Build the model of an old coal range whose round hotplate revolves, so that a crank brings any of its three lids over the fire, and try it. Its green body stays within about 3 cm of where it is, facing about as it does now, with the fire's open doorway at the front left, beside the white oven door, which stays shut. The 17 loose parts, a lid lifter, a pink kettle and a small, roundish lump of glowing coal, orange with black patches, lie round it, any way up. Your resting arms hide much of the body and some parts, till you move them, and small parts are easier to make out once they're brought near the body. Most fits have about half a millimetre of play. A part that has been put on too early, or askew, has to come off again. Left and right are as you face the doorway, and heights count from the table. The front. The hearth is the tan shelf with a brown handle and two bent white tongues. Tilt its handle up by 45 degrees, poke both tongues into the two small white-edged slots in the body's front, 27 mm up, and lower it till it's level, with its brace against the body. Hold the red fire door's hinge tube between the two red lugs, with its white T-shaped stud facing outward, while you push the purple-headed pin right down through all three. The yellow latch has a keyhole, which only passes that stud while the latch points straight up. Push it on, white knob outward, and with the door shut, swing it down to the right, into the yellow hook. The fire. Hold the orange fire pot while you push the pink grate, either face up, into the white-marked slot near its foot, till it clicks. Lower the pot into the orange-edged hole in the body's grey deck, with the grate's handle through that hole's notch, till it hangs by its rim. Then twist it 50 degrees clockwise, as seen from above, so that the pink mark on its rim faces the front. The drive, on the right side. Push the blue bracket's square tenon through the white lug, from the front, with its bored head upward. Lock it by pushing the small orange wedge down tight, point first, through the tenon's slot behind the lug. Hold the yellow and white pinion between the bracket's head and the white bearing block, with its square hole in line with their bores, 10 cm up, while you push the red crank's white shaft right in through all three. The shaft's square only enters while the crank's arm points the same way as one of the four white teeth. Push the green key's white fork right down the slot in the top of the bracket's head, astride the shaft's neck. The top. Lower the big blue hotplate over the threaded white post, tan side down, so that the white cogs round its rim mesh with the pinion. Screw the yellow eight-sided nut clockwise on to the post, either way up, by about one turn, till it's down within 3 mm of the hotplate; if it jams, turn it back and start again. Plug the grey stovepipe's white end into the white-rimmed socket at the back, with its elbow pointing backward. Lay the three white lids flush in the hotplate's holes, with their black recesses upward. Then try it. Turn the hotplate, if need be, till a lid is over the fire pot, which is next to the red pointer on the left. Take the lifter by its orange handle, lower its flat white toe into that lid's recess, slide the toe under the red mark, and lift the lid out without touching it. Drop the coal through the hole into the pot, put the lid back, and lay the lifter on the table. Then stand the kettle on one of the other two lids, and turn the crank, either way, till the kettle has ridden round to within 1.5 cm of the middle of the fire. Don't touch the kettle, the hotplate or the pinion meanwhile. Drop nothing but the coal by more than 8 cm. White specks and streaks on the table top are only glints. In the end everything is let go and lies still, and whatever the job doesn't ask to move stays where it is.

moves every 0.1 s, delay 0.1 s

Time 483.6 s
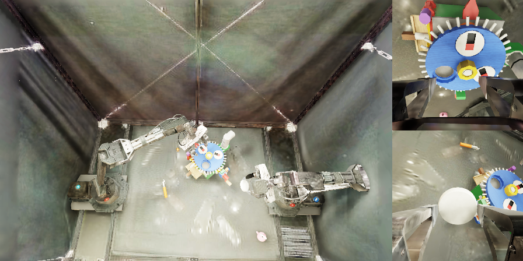C563 R551743306429570506524532409049 L506762354535592481430512430058

R472506500524482523490 L495486468495489479500
R470509501525483521490 L496487465496488478500
R470509501527484520490 L496486460496487477500
R470507503528486521490 L496486457497486476500
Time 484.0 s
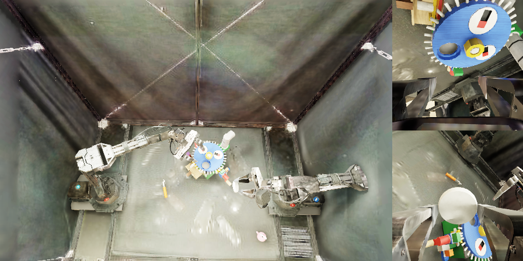C563 R541743305410544503531567432049 L505756344561578483446525419058

R470505502529488520490 L494485453497484475500
R469505502530488520490 L493485450498482474500
R469505502531489520490 L492484448498481475500
R469505502530490520490 L491486448498481477500
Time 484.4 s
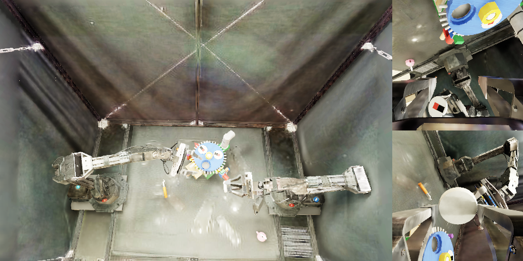C563 R529743305402519498519593469049 L503748328585553496474536410058

R468502502527491521490 L490487451498481481500
R467498502526491522490 L490489454498482485500
R470498502523492523490 L491495460497483490500
R471496502521493524490 L493499465498485493500
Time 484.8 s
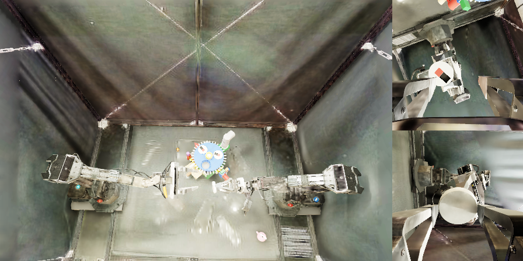C563 R517744304401496488495600507049 L501740310595530514503535406058

R477496502516494522490 L496505481500490498500
R482495502513495520490 L499508492501495501500
R491495502507498512490 L501507499
R497495503502500506490 L502506498
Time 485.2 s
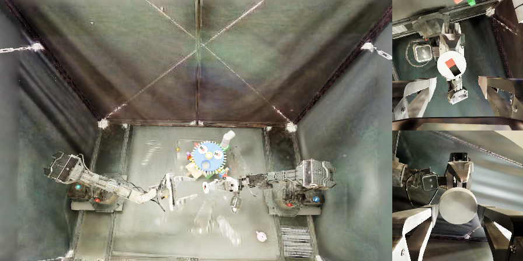C563 R509744304406476477470592526049 L499739304594525524515533407058

R500496503 L502506497
R501497503 L502506497
R501497503 L502504497
R501497503 L501502498
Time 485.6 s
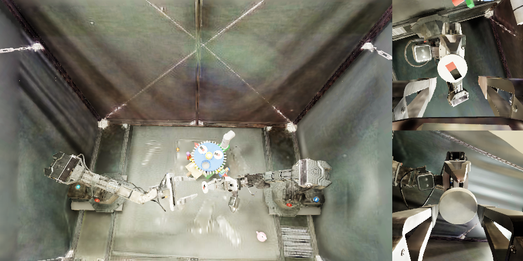C563 R508744304407474476468591526049 L499740304593526525515533407058

R501497503
R501497502
R501498502
R501498501
R501498501
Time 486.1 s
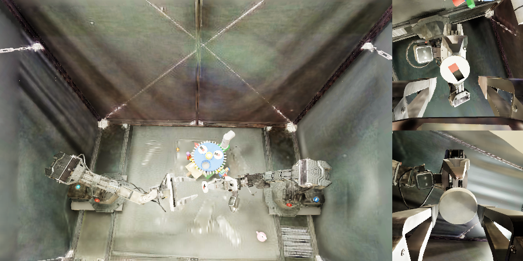C563 R508743305407473477467591526049 L499740304593526524515534407058

hold
hold
hold
hold
hold
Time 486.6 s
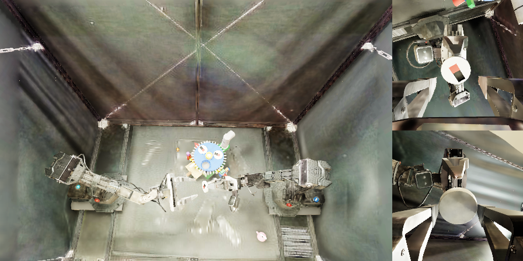C563 R508743305407473477467591527049 L499740304593526524515534407058

hold
L508503501502501501500
L517508502505503502500
L520508505505502502500
L520507509503501501500
L513503507
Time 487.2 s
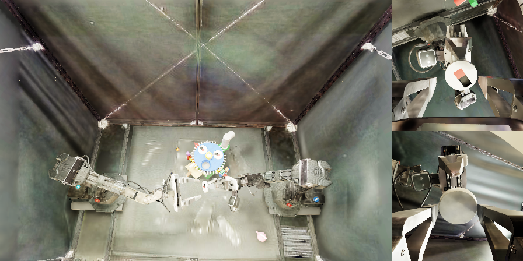C563 R508743305407473477467591527049 L505743303594527523511539409058

L507501506
L504500504
L504500504
L504501505
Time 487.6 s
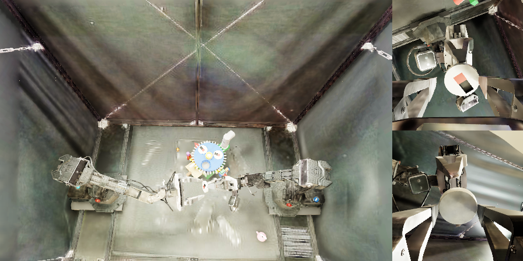C563 R509743305407473477467591527049 L507744304594527522510541409058

L505500506
L505500505
L506500504
R499500498 L504500504
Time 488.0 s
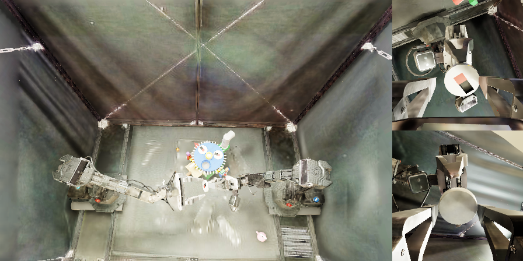C563 R509743306407473477467591527049 L508744305594527523511540409058

R499500498 L503499504
R499500498 L502498504
R499500498 L502498504
R499500498 L502498504
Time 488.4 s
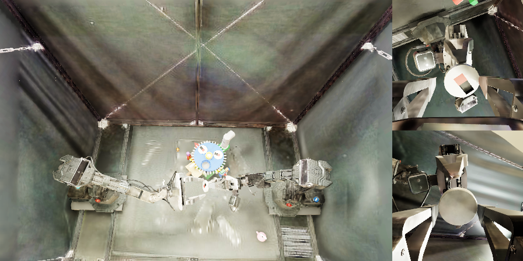C563 R509743306407473477467591527049 L509744305594527523510540409058

R498499498 L502498504
R498499498 L502498504
R499500498 L502498504
R499500498 L501499504
R499500498 L501499504
R498499498 L502498504
R499500498 L502498504
R499500498 L502498504
R499501498 L501499504
R499501498 L501498503
R499501498 L498497503
R499500498 L494495502
R499500498 L493495502499500499500
R499501498 L492494502498501499500
L492497503497504501500
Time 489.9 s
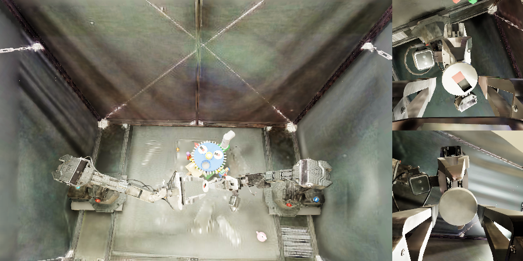C563 R509743305407473477467591527049 L508743305594526522510540409058

L493499504496506502500
L495498506496506502500
L496497505496506501500
L497500504497505502500
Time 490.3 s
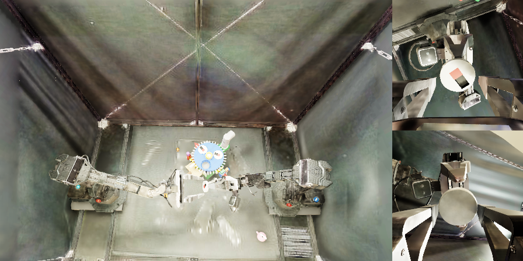C563 R509743305407473477467591526049 L508741305595528514503536407058

L497503504498505502500
L497502503498503501500
L496501503
L496501502
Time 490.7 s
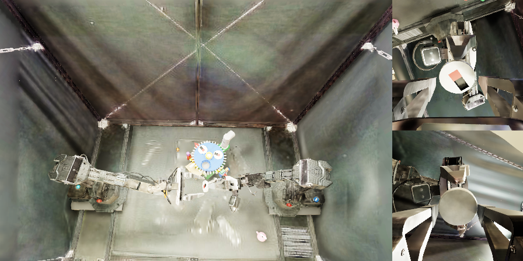C563 R509743305407473477467591526049 L508742306595530508497534406058

L496501502
L496500502
L496501502
L496501502
L498501502
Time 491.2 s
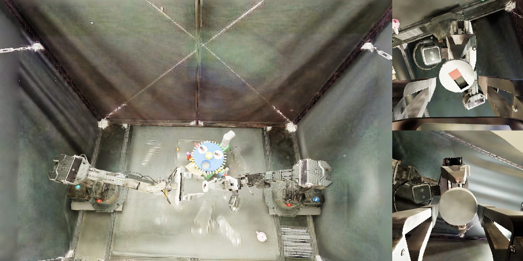C563 R509743305407473477467591526049 L507742306595530508497534406058

L499501502
hold
hold
hold
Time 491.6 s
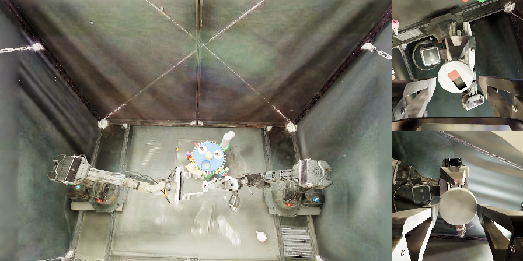C563 R509743305407473477467591526049 L507742306595530508497534406058

hold
L501503499501500501500
L502505499
L503504498
L504505498502500501500
L503503498503501501500
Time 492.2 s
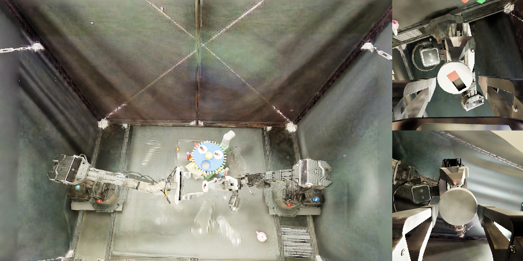C563 R509743305407473477467591526049 L507742307595531509498534406058

L502500497
L502500497
L502499496
L502499497
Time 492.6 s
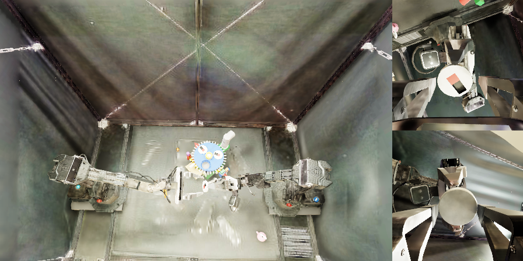C563 R509743305407473477467591526049 L507743307594532509497535406058

L502499497
L502499497
L502499496
L502499497
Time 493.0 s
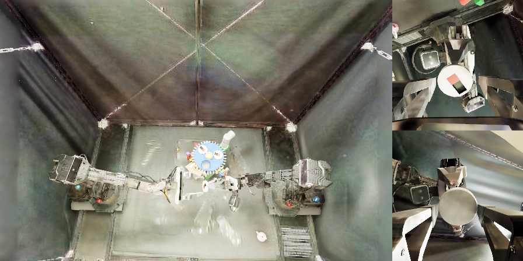C563 R509743305407473477467591526049 L507743307594532509497536407058

L502499498
L502499498
L502499498
hold
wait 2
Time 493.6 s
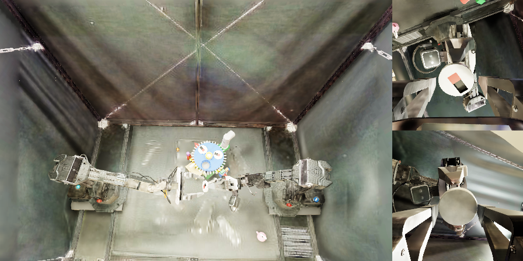C563 R509743305407473477467591526049 L508743306595531509497536407058

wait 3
L501500500
L503502499
L503502499
L503501499
L503500500
L503500501
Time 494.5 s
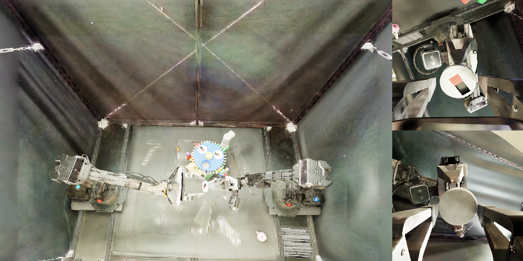C563 R509743305407473477467591526049 L509743306595532509496537407058

L503500502
L502500501
L501498502499499499500
L499499501
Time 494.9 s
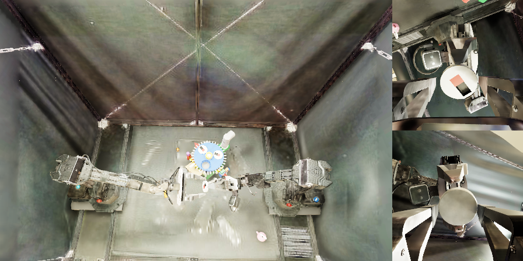C563 R509743305407473477467591526049 L509744306595531508496537407058

hold
hold
L499498502
L499499502
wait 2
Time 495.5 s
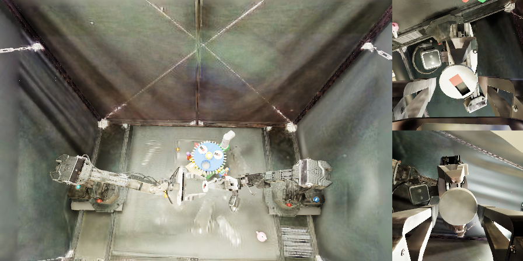C563 R509743305407473477467591526049 L510743306595531509497536407058

hold
hold
L500499501500500499460
L500499501500500499460
L499500500501500500460
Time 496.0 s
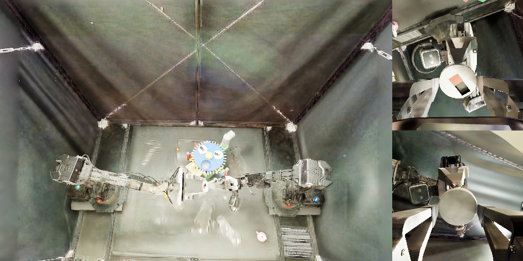C563 R509743305407473477467591526049 L510743306595531509497535407050

L499501500501500500460
L499500501501500500460
hold
hold
